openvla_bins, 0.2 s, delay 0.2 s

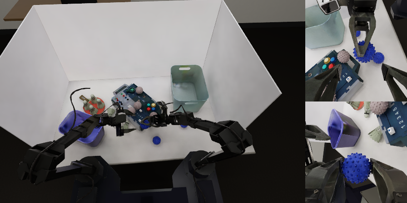R -44 123 932, -86 18 48, 52 24 82, 51. L -104 114 896, 83 11 54, 5 96 -28, 70. Camera 1054, 0 -55 -83

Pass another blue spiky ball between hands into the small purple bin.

128 128 128 128 128 128 131 128 128 128 128 128 128 254
